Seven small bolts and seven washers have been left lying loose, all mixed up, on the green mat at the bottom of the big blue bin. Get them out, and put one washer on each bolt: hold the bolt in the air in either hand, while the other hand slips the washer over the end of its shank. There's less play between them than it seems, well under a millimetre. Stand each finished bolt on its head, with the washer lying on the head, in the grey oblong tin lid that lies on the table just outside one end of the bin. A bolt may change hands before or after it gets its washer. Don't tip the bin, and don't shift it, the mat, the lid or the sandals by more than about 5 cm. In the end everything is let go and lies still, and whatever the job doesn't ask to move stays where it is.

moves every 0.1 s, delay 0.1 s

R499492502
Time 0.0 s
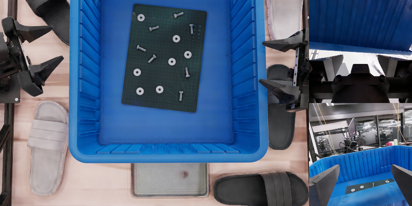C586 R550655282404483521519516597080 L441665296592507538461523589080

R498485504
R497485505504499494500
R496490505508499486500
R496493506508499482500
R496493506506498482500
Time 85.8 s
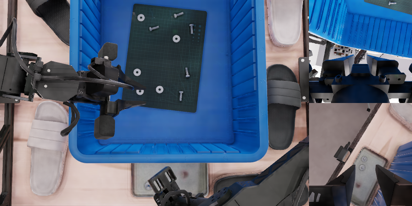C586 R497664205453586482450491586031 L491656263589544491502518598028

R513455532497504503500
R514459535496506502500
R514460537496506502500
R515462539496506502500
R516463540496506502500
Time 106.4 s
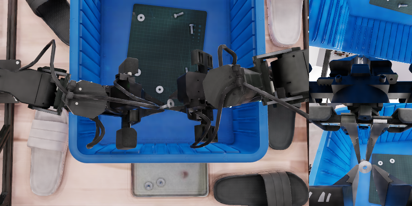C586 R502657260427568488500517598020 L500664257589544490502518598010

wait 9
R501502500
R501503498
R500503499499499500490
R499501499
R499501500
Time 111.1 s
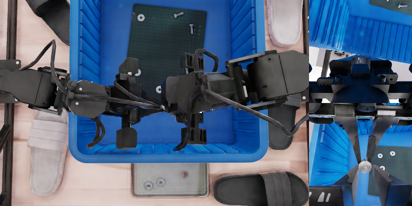C586 R500661259440579490503515599027 L500664257589545490502518598010

hold
hold
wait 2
R500500500499498500495
R500501499497497499495
R499500499498498499476
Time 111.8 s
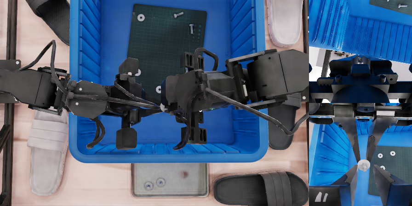C586 R500661259440579487501517599021 L500664257589545490502518598010

R499499500499499500479
R500500500500500501490
hold
hold
hold
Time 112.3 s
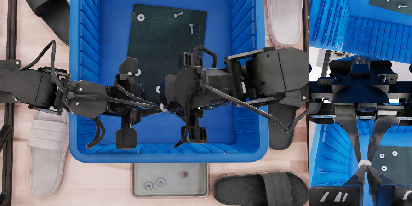C586 R500661259440579486501518598003 L500665257589545490502518598010

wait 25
L500500501500500500519
L500499501500500500519
L500499500500500500515
hold
hold
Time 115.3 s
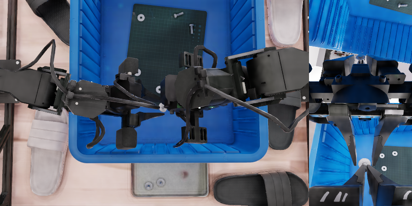C586 R500661259440579486501518598003 L500664257589544490502518598027

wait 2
L491495501
L482489502
L477482512
L476478523
L485485518522509498500
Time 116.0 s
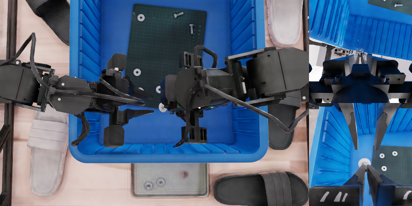C586 R500661259440579486501518598003 L493659260589544490502518598027

L495495505543519496500
L500499499554525494500
L500500500553525494500
L500500500531514497500
L500500500511505499500
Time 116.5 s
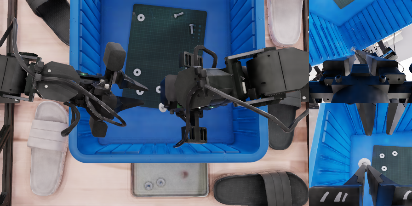C586 R500661259440579486501518598003 L490656263589545491535446577027

hold
hold
hold
hold
R504484486502493502497
R506469470504486505497
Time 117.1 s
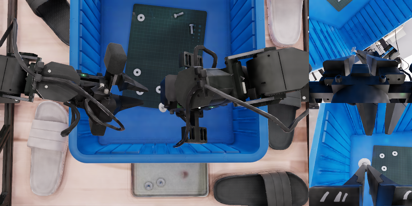C586 R500660257440579485499517599003 L490656263589545491534447578027

R509463460505482507497
R509466458505482507497
R510468456505483507497
R511468455504483507497
R511469455504483508497
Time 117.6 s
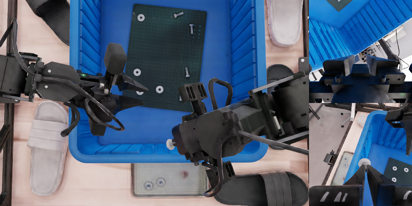C586 R504642235438573472466507594003 L490656263589545491534447578027

R510469455505483508497
R510469455505483508497
R511469455504483508497
R511470454503483509497
R510470453503483509497
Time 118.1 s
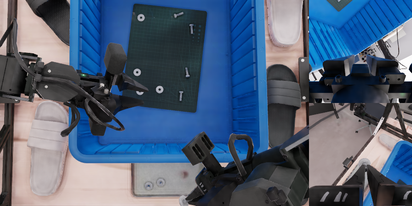C586 R509626212438566458440495579003 L490656263589545491534447578027

R507483472502490505497
R503494492501497502497
hold
hold
hold
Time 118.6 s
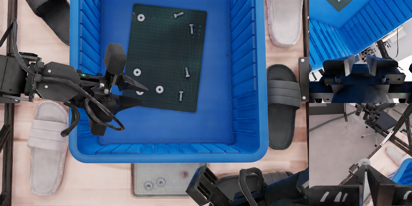C586 R511622204440564453433490573003 L490656263589545491534447578027

R496511498503499498497
R488542493511496493497
R479583489521492487497
R478617491528487481497
R486635497531484477497
R498636505530482475497
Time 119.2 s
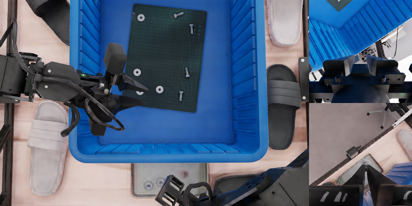C586 R504658201460586469421485560003 L490656263589545491534447578027

R508623511526482476497
R513596514519485479497
R511559511511490486497
R505523505504496494497
R501504502
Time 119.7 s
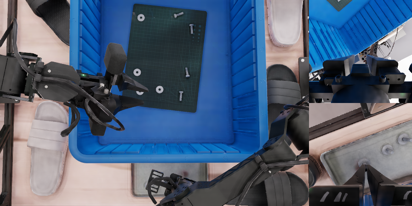C586 R509706207497600495406499535003 L490656263589545491534447578027

hold
hold
hold
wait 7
R500501505
R499502510
